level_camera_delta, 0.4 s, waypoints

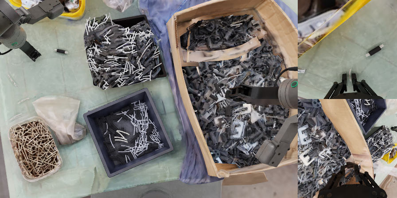R 186 880 141, -56 82 13, -80 -58 18, 19. L -310 1049 286, 1 100 1, 71 0 -70, 11. Camera 1059, 0 99 15, 100 0 0

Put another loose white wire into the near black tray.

R500500500500500500501 L502504499499499500489
